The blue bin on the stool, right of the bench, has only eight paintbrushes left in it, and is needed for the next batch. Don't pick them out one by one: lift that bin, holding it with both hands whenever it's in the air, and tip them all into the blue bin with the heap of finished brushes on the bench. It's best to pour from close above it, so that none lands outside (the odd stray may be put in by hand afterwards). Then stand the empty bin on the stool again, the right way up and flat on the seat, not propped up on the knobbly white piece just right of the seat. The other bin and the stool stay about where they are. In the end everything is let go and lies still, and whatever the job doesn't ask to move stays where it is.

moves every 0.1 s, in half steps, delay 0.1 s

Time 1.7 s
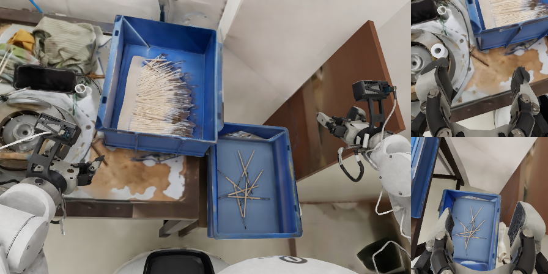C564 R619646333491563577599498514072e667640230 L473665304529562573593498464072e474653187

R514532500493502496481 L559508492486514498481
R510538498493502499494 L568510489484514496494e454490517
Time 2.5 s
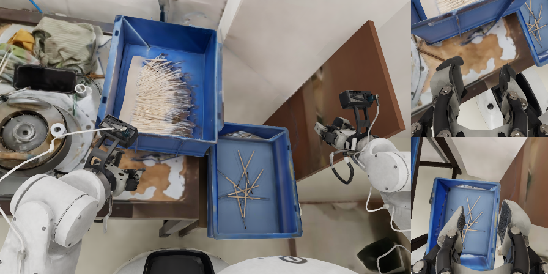C564 R623661332493571570599498512047e671636227 L499670299544575550585483450046e461651197

R511542497492502500500 L570516484484512499500
R510544498492500500500 L570516486487512499500e473496549
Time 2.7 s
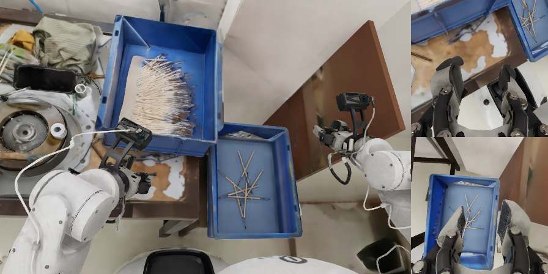C564 R625665332494573568599498511047e671636227 L505672297546577544583480448046e458651200

R511546497490500499500 L573516486489510498500e468490552
R510544495490502499500 L566520482487510499500
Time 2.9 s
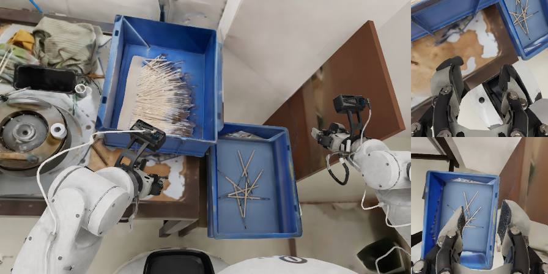C564 R626669332494575566599498511047e671637226 L512674296548579539581477446046e456651205

R510544495492502500500 L567520484489510500500
R511546497492502500500 L570522486489508500500e500504552
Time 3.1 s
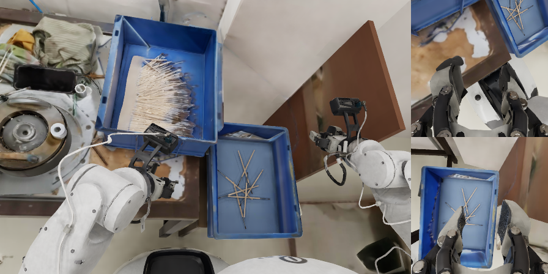C564 R627673331495577563599498510047e670637226 L519676294549580534580475445046e455651209

R511546497490502502500 L570520486490508499500e493498554
R508546497489502500500 L563526488492506503500
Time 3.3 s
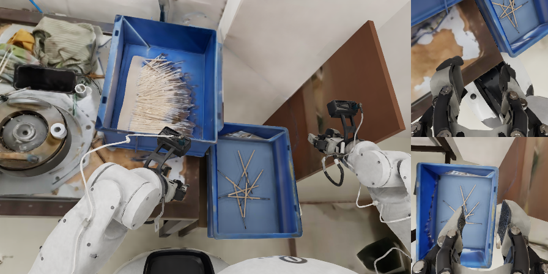C564 R628678331495579561600498510047e670638226 L526678292550582529578472444046e456651214

R510548495490502499500e499500504 L566528488492504503500
R510546495492500500500e500500503 L569528488492506500500e514504552
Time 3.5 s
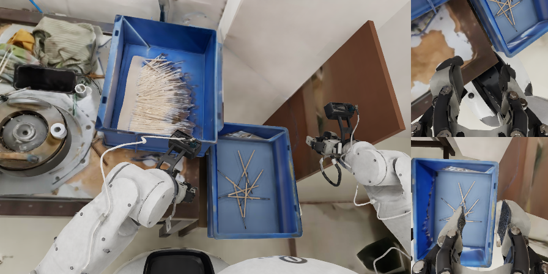C564 R629682331496581558600499509047e669638226 L532681291549583526578472444046e457652218

R514546497490500499500 L566530491493504504500e510500556
R515550495489502500500 L559536492495504509500
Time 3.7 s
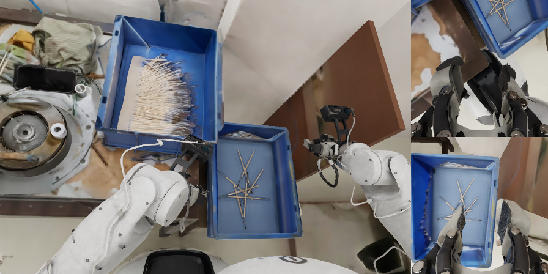C564 R630687330496583556600499509047e669639226 L539683290549584523577470444046e459653223

R511550497489502500500 L563534491495504506500
R511550497489502500500 L561540494495500509500e531504546
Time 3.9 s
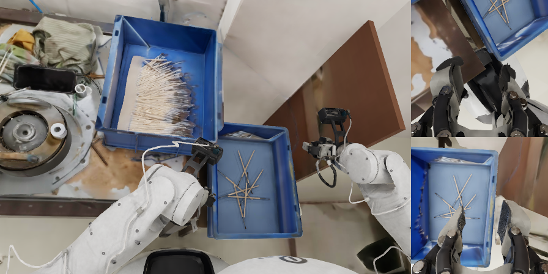C564 R632692330496585552600499509047e669639227 L545687290547586521578471444046e462654228

R513552495489502500500 L558546497496498510500e531500551
R513552495489502500500 L554546498498498511500
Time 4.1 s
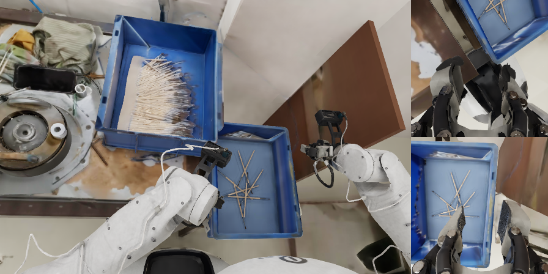C564 R633697329496587549600500508047e668640227 L550691289544587520579472445046e466654231

R513556495489502500500 L550550500496496513500
R511558497489502500500 L547556503498492514500
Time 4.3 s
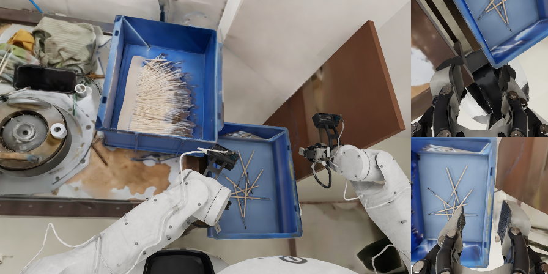C564 R635702328497589545600500507047e667641228 L555696289540589520581475447046e470655235

R513556495489502500500 L541556506499492516500e548500540
R511556497490502502500 L534562507495486517500e548496540
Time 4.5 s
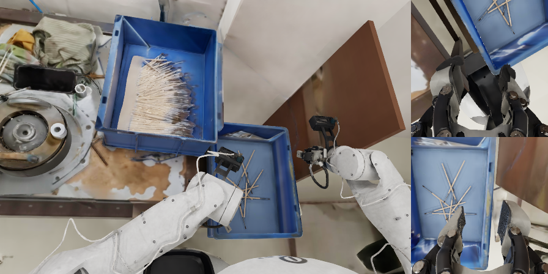C564 R636708328497591542600500507047e665642229 L560701290535592520584479450046e476656238

R513558498490502502500 L525566515495482520500
R510552495490502502500 L520556511496484516500
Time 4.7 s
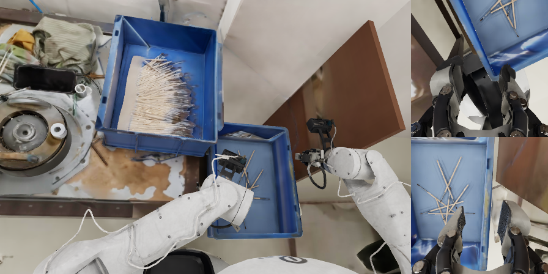C564 R637714327497592539600501506047e664644230 L563708291528594520588484455046e481655241

R508542497490502502500 L513548509498482514500
R504536498493502502500 L505544513496480513500
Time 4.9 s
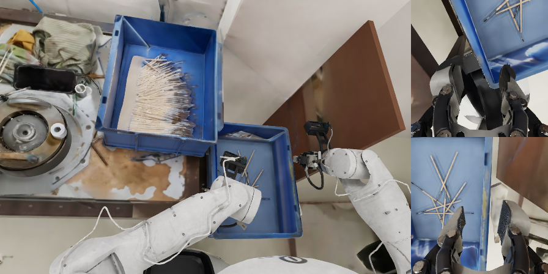C564 R638719327497594535600502505047e662645231 L565713291521595521591488461046e486656243

R503532500493502502500 L505538510496482510500
R501524499 L502526510499488507500
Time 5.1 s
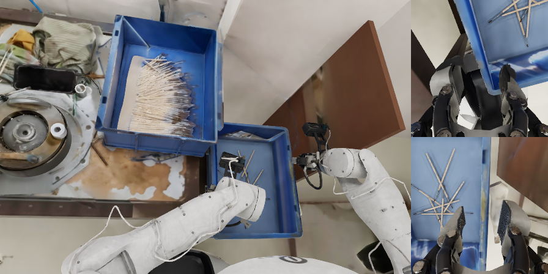C564 R639722326496594533600502504047e661645232 L565717292516597521594491468046e490656243

R503516500496500502500 L502520507499488507500
R500516500 L500518506499488507500e533506485
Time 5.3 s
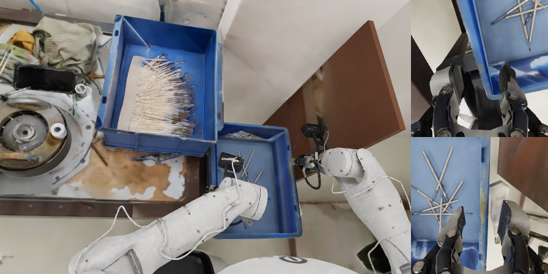C564 R640724326496595531600503504047e660646233 L566720293513597521596494472046e493656243

R500514500497502500500 L500516503497490506500e533506479
R500512500 L501518496496490502500
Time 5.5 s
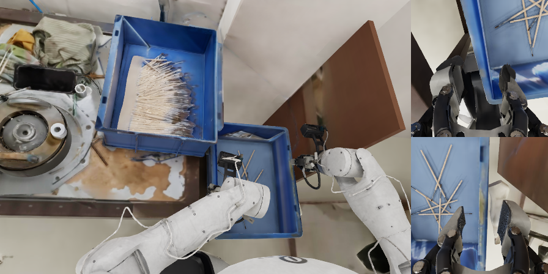C564 R640726326496595530600503504047e660646233 L566721294509597522597496475046e496656242

R501510501497500500500 L500516497497492503500
R500510500 L500514500499492504500
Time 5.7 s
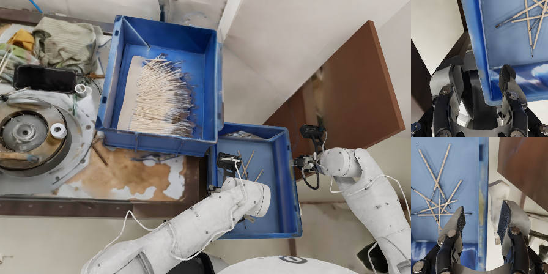C564 R640727326496595530600503503047e659647234 L566723294508598521598497479046e498656241

R500510500 L500512500499492504500
R500510500499500501500 L500510503500494503500e526504481
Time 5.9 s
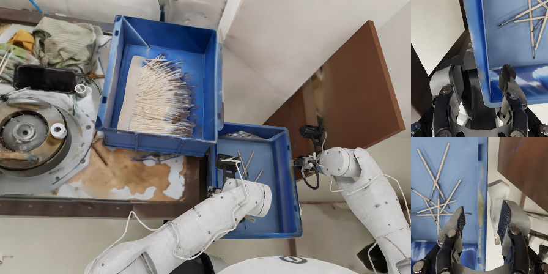C564 R640728326496596529600503504047e659647234 L566724293506598520598498481046e500656241

R499506501 L500504503e521504481
L503504491
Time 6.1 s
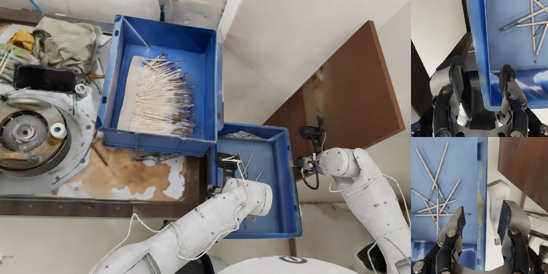C564 R640729326496596529600503503047e659647234 L566724295504598521599500483046e502657239

hold
hold
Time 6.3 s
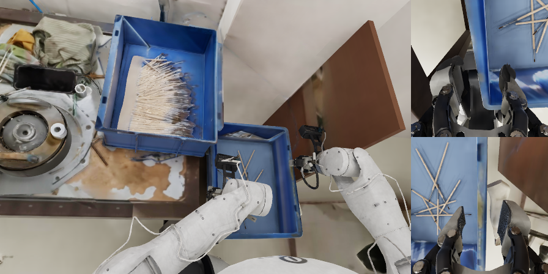C564 R640729326496596529600504503047e659647234 L566725294504598520599499483046e503657238

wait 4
R499530499 L500530500497496500500
R501554499 L500554500494494500500
R501560496 L497560494493494502500
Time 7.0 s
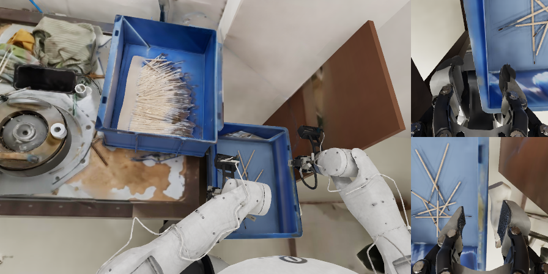C564 R640732326495596529600504504047e657648235 L566728294504598520599499485046e504657238

R501532499 L497534497
R500524500 L499526499497496500500e522498488
